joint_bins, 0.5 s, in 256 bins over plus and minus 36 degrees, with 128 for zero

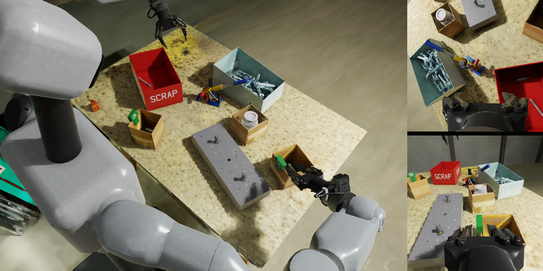R joints 44 21 -104 70 77 14 -63, 552 -304 162, 29 82 -50, 94 -34 0, 35. L joints 107 55 -54 -62 -42 -32 61, 622 362 294, 21 -20 -96, -81 51 -28, 88. Camera -48 -480 1045, 43 44 -79, 71 -70 0

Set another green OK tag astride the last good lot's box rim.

138 121 128 126 125 123 117 104 128 128 128 128 128 128 128 255
